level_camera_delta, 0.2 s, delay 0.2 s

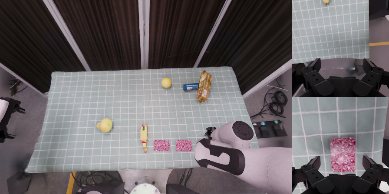R 322 857 112, 0 100 0, 0 0 -100, 85. L -481 581 150, -1 100 1, -9 1 -100, 85. Camera 889, 0 91 41, 100 0 0

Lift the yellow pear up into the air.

R437415509501501500499 L500500500
